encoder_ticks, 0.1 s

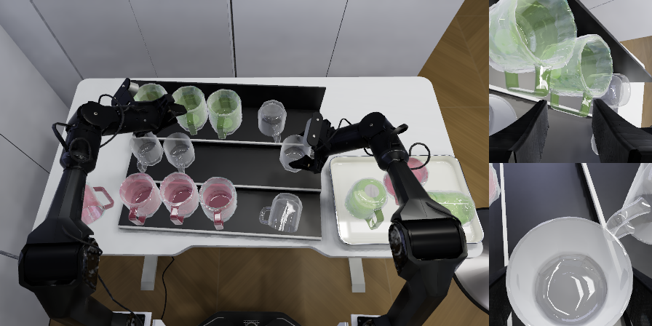R joints 6 111 -87 49 64 -91, 418 -119 131, 18 67 -72, 97 -26 0, 75. L joints 4 100 -91 -48 56 -3, 465 182 227, 55 -55 -63, 17 -67 73, 34. Camera -7 -7 881, 46 3 -89, 2 -100 -2
2112,3311,1061,2606,2777,1015,75,2090,3187,1016,1497,2688,2009,34

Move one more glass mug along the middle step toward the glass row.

2110,3281,1031,2596,2813,1054,35,2065,3221,933,1432,2691,1942,34
